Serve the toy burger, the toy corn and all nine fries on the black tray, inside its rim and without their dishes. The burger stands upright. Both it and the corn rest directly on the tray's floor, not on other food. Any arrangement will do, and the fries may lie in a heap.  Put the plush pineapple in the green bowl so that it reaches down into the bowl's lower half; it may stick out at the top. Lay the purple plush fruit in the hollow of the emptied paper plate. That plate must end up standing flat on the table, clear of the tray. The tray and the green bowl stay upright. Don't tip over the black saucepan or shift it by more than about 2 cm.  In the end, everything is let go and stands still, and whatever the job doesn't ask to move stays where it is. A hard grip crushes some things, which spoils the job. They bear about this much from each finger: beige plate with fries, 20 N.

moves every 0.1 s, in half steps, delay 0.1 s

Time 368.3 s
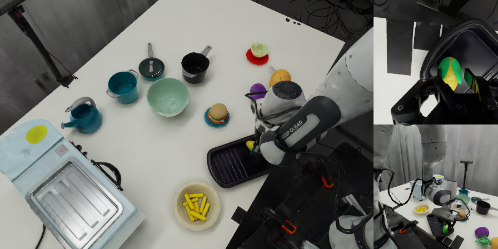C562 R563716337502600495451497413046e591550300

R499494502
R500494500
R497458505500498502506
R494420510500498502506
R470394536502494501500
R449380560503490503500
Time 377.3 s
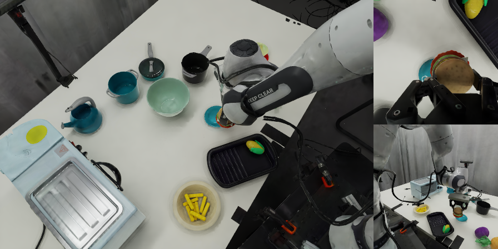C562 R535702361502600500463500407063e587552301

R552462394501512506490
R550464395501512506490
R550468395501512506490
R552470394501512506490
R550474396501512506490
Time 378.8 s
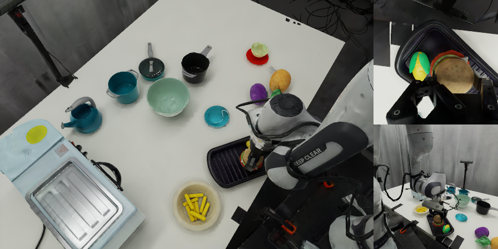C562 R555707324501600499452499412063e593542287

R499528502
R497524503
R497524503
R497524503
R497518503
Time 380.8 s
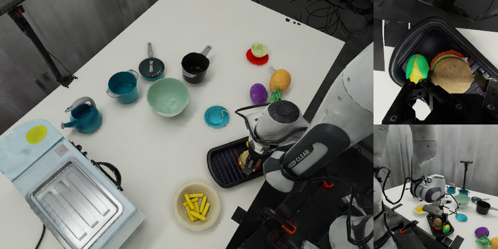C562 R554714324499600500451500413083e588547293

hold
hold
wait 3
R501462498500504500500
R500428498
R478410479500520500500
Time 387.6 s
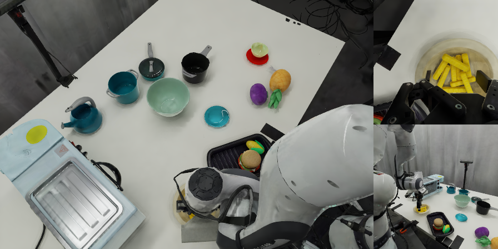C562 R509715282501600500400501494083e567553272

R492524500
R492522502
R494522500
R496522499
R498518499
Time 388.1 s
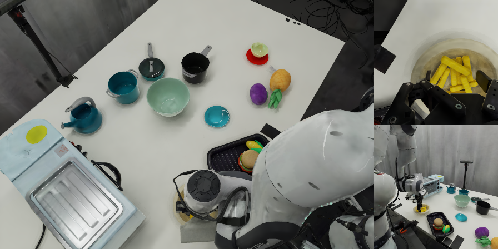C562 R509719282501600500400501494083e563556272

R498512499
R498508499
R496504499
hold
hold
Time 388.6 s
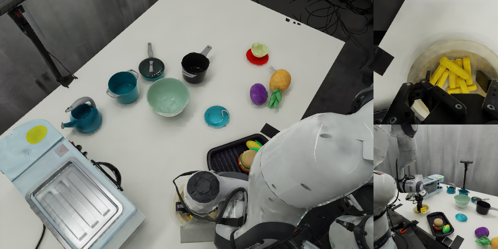C562 R509721282501600500400501494083e562557272

hold
R498500499501500504460
R498500499500500502460
R500500500500500502460
R502500500500500502460
R502500500500500502460
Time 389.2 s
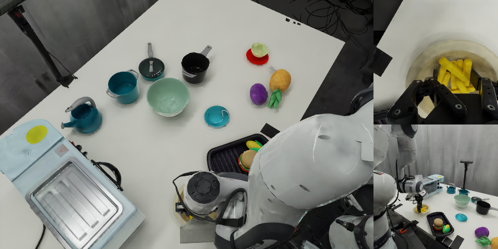C562 R508721282500600501400501494058e562557272

R504500499500500500460
R504500499500500500460
R504500499500500500460
hold
hold
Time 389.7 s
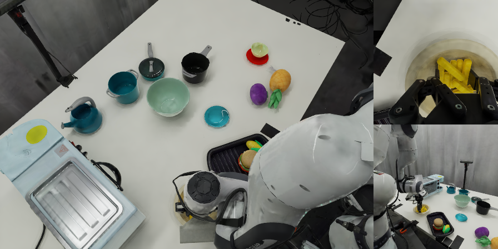C562 R508721282500600501400500495054e562557272

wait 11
R504466501500496500490
R505432503500490500490
R515414519500474500490
R524402537500458500490
R535408557500448498490
R544418569500444498490
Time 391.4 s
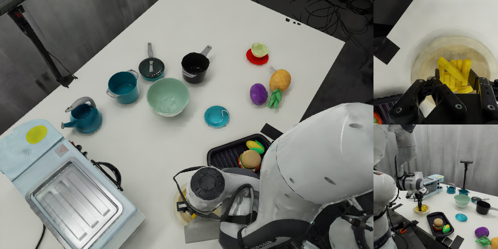C562 R509713284500600501402500483054e568552273

R550430574498442499490
R549438572498442499490
R549446572500440498490
R547448573500440500490
R547452573500440500490
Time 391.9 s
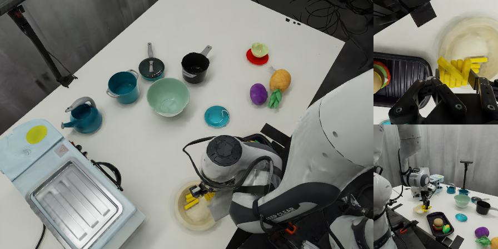C562 R518704298500600500413500451054e580545278

R547456573500440500490
R548464575500440500490
R546472575500440500490
R545490573500442498490
R543504572500442498490
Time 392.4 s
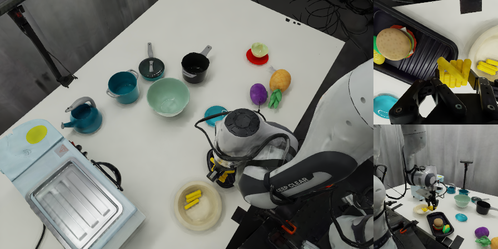C562 R527701312499600501436500423054e587543282

R534528561500440498490
R526548553498440500490
R509544537499456502490
R495552530499462502490
R487552528499464502490
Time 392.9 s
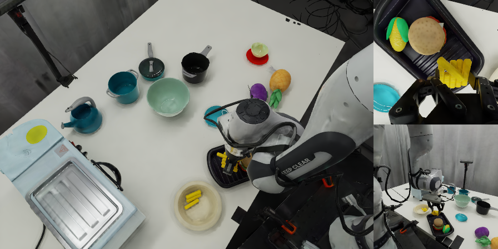C562 R535706320501600500463501407054e588545289

R482552527501464504490
R480540528501472504490
R480536526501480504490
R479530524501486504490
R477526522501490504490
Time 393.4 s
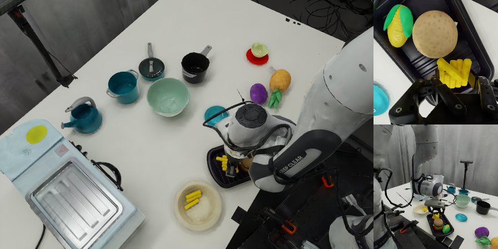C562 R536714321501600499478499403054e584550295

R479522522503490503490
R479522522502492501490
R481520521502492501490
R479520522503492503490
R479516522503494503490
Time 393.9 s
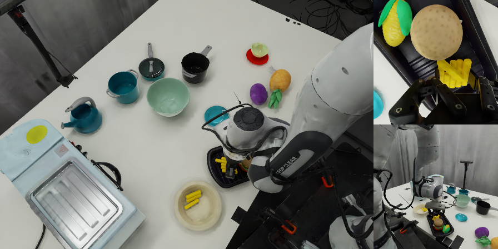C562 R536718321501600499481499402054e581553297

R481510523503494503490
R481506523
R481502523
R481500521
R481500521
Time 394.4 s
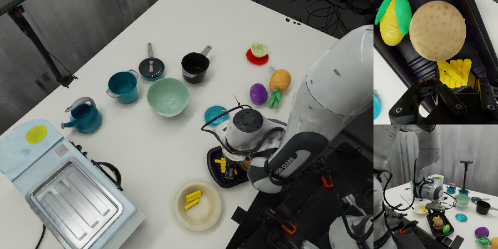C562 R536720321501600499481499402054e579555298

R483500521
R483500521
R483500521
R483500521
R483500521
R484500518
R489500513
R494500508
R499500502
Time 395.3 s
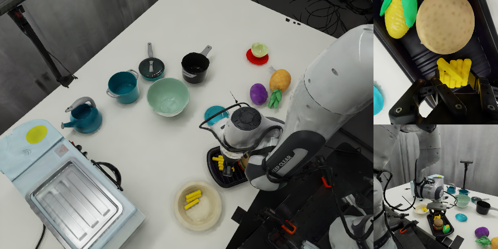C562 R534720323500600500483500401054e579555298

hold
hold
R498500500500500500514
R498498500500500500509
R498498500500500500509
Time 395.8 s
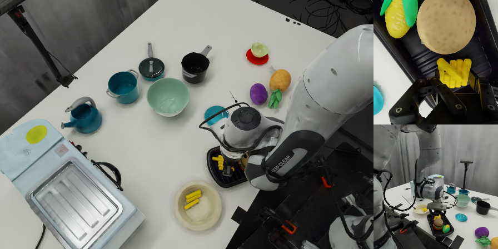C562 R534720324500600500483500401057e579555298

hold
hold
hold
R497468495498494500500
R491436490498488500500
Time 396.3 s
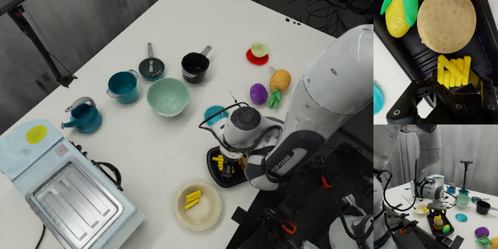C562 R533720324499600500484500401063e579555298

R472418464500476498500
R459406442500466498500
R454416425499462496500
R456432416499464496500
R469450425499468496500
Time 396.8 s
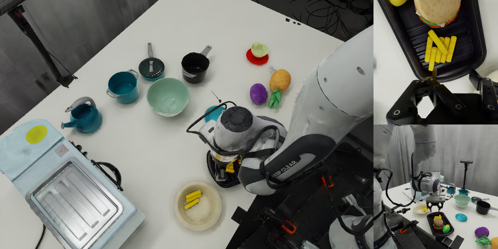C562 R523709316498600500503500400063e583550293

R472464429499470496500
R468470430499470496500
R467472434500472494500
R460480434500470494500
R458486440501470496500
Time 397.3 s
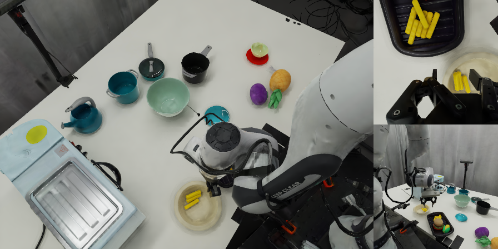C562 R514705302498600499523500403063e582547288

R460490448501474496500
R469496460501478496500
R479512474501484496500
R488524485501488496500
R494530491501490496500
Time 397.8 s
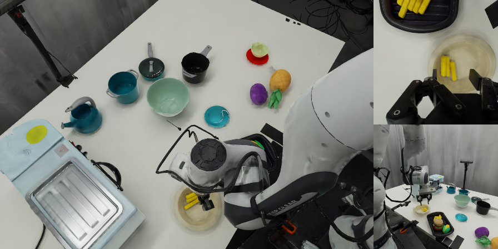C562 R506703293498600500537501407063e579548285

R495530497501494496500
R493526498
R491524498500498498500
R489520497
R489520497500498500500
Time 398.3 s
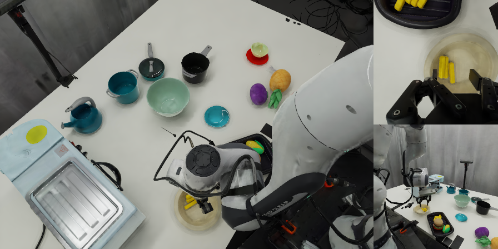C562 R506708292500600499542499409063e575551286

R489516499
R491512498
R494506500
R496502501
hold
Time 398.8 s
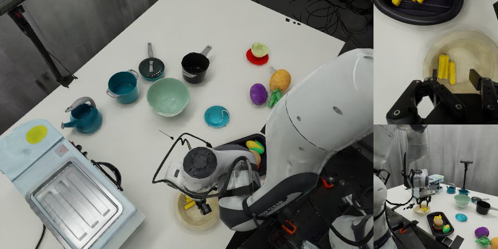C562 R505710291500600499544499410063e573553287

hold
hold
hold
hold
hold
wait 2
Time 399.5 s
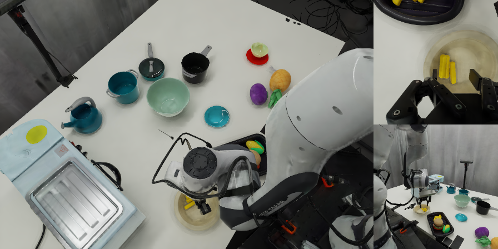C562 R504710291500600499543500410063e573553287

hold
R498518500500500500491
R496532499500500500491
R494540500500500500493
R493536498
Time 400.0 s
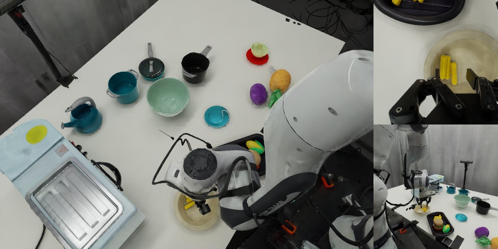C562 R504712291500600500543500410053e572554288

R495532497
R496526499
R498522499
R498518499
R499518496
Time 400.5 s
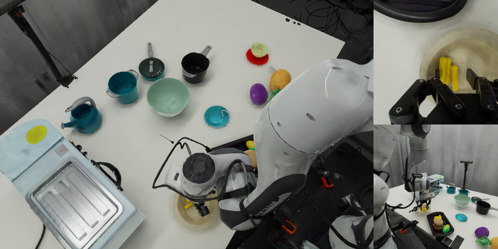C562 R504718291500600500543500410053e568558289

R500516494
R502516493
R501510496
R501506498
R502506500
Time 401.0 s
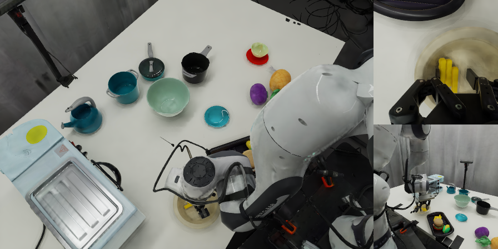C562 R504720290500600500543500410053e566559288

R500504500
R500504500
R502504500
R502504500
R502504500
R500504500
R500504500
R502504500
R500504500
R502504500
R502504500500500500460
R502504500500500500460
R502504500500500500460
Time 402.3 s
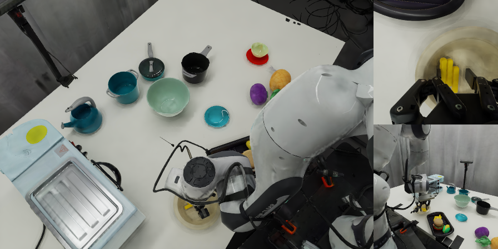C562 R504720290499600500543500410045e566559288

R500502500500500500460
R500502500500500500468
R500500500500500500468
R500502500500500500468
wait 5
R503462505
R506424509500498500490
R522412531500496498490
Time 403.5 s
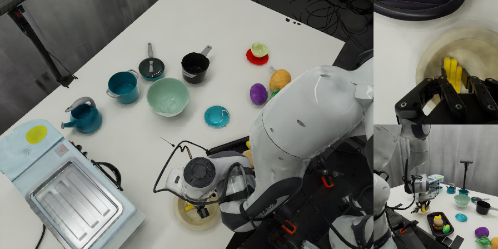C562 R504720290499600500542500409032e567559288

R547410554499494496490
R571418569501494496490
R569440551499494496490
R572454548499494494490
R574462547499492494490
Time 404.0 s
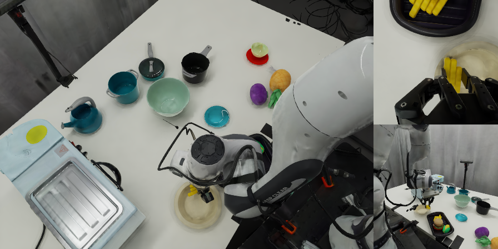C562 R507709300497600501544502410032e577552290

R577464559499492494490
R565468545499494494490
R566470549499494496490
R569474551497494497490
R573474560497492497490
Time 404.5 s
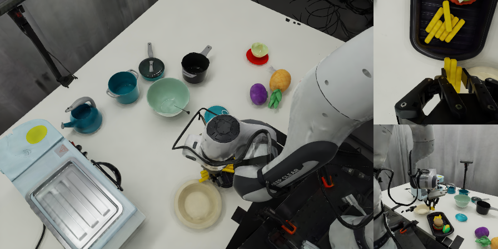C562 R517707312498600501546501411032e583549293

R561476546497494497490
R561488546499494496490
R555498540499494496490
R555504540497492497490
R551506539498492499490
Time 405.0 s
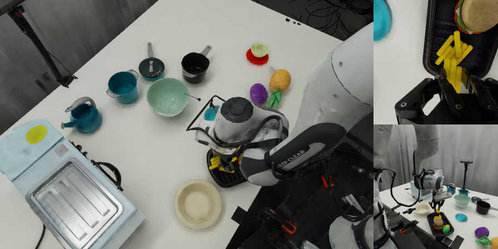C562 R525707322499600501547501412032e588548296

R540504527498494499490
R526514514
R515520502
R508522498498494500490
R506522499
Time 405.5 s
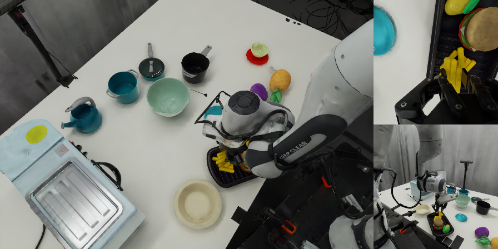C562 R531709327500600500548500412032e589549298

R502520500
R500518502
R499518502
R499516502
R498510500
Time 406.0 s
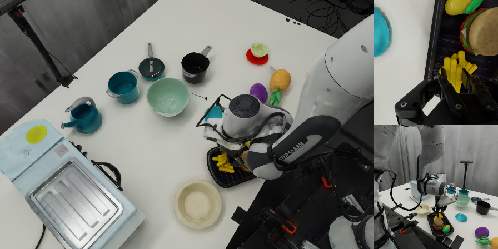C562 R532713327500600499550499413032e587552301

R498504500
hold
R499496502
R499496502
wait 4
R500496500500500500514
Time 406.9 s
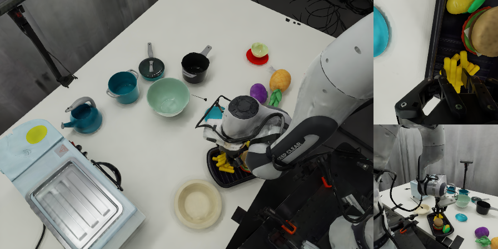C562 R531715327500600499550499414032e586553302

R500496500500500500509
R500496500500500500509
R502498500
R501498498
hold
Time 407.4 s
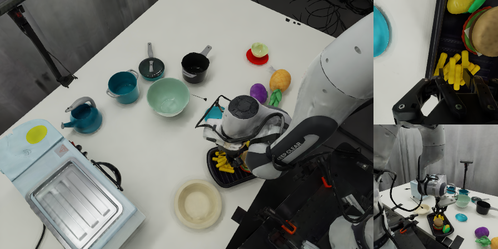C562 R531715327500600499550500414041e586553302

hold
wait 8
R502456501500494500506
R505416505500490500506
R526380529500482500500
R551358553501478498500
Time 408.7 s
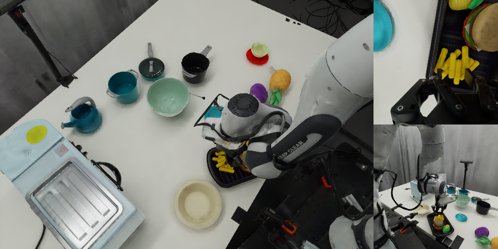C562 R529710327498600499552500415047e589551300

R569380569501476496500
R576410572501478496500
R573438566499478496500
R554464542498482499500
R549476545496484499500
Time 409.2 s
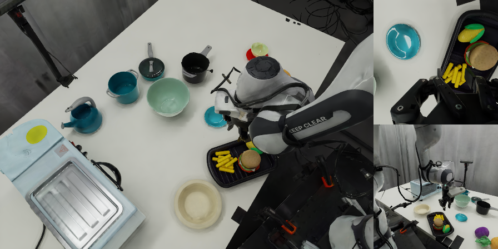C562 R539692341499600502562502422047e601541290

R548482550496482499500
R553482563494482500500
R541484556494484500500
R540488562494484501500
R542492568496484501500
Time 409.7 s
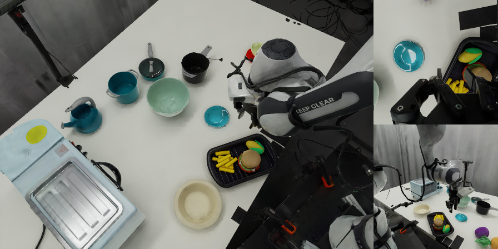C562 R548689352500600502569501428047e605540290

R546496575494482501500
R537500563494486501500
R535504565492484502500
R536508569492482502500
R542508578492480502500
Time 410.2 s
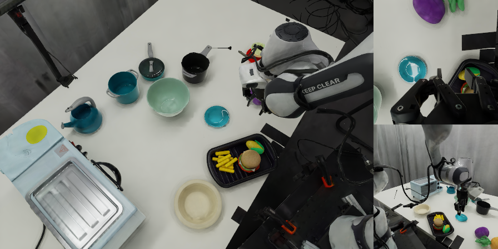C562 R557687363501600502575501434047e608541293

R534510568494484501500
R537510571494484501500
R540510575494482501500
R546510583494478501500
R539510571494482501500
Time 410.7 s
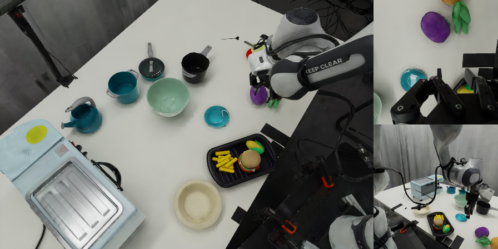C562 R565687375500600502580501440047e610544298

R542512574494482501500
R542512576494480500500
R546510583494478500500
R539510571494482501500
R540512575494482501500
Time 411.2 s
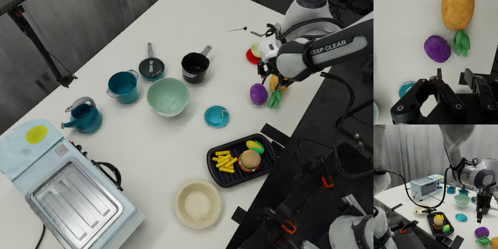C562 R573687388501600501585500448047e614547304

R542512576496482501500
R548512585496480501500
R539512571496482501500
R542514574494482501500
R544516576494480501500
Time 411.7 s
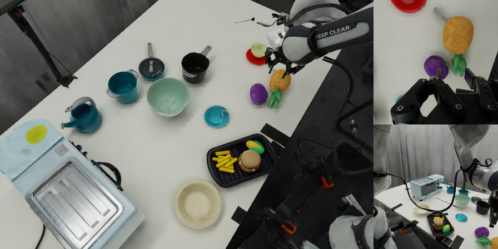C562 R582687400501600502589500455047e617551310

R548518585494478501500
R541518572494482501500
R542524574494482501500
R542528576494482501500
R542528576494480501500
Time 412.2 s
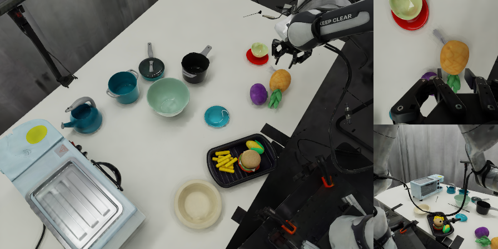C562 R590688413501600501593500463047e621557317

R541528570495482503500
R531536556495484503500
R523542544497488503500
R517544533496488501500
R510540524496490501500
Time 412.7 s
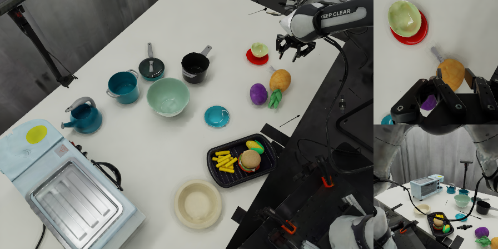C562 R596692422501600501595500470047e623564323

R510534522496490501500
R509528520497492503500
R509526518496492501500
R508526516496492501500
R508526516496492501500
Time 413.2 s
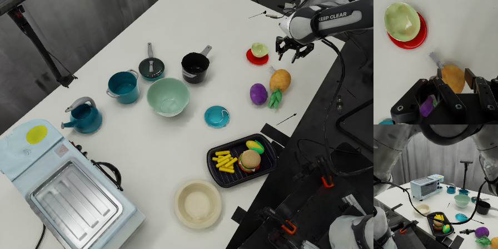C562 R598697425501600501596500472047e624569326

R507522513496492501500e515528517
R507518511496494501500e514524513
R504514507497494503500
R501510504497496503500
R500508502495496503500
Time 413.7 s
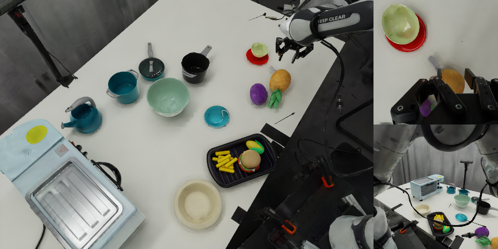C562 R599699426501600501597499474047e625571327

R499508502495496503500
R499508502495498503500
R500508502497498503500
R500508500497498503500
R500508500497498503500
R500508500497498503500
R500508500497498503500
R500508500497498503500
R500508500
